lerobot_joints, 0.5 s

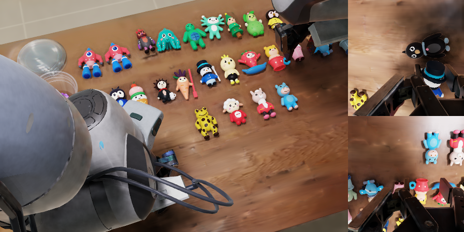R joints -6 4 -2 -143 1 146 -12, 464 -368 104, -1 2 -100, -5 100 2, 50. L joints -29 11 -20 -154 -46 174 -5, 298 -8 27, 1 -24 -97, -3 97 -24, 38. Camera -20 44 864, 47 -14 -87, -28 -96 0
{"right_j1.pos": -5.9, "right_j2.pos": 3.7, "right_j3.pos": -2.4, "right_j4.pos": -142.7, "right_j5.pos": 1.3, "right_j6.pos": 146.3, "right_j7.pos": -12.2, "right_grip.pos": 57, "left_j1.pos": -29.4, "left_j2.pos": 10.8, "left_j3.pos": -20.0, "left_j4.pos": -154.1, "left_j5.pos": -45.6, "left_j6.pos": 173.9, "left_j7.pos": -5.4, "left_grip.pos": 43}

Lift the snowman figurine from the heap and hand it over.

{"right_j1.pos": -5.9, "right_j2.pos": 3.7, "right_j3.pos": -2.4, "right_j4.pos": -142.7, "right_j5.pos": 1.3, "right_j6.pos": 146.3, "right_j7.pos": -12.2, "right_grip.pos": 56, "left_j1.pos": -29.4, "left_j2.pos": 10.4, "left_j3.pos": -19.7, "left_j4.pos": -154.1, "left_j5.pos": -44.2, "left_j6.pos": 173.2, "left_j7.pos": -6.8, "left_grip.pos": 0}
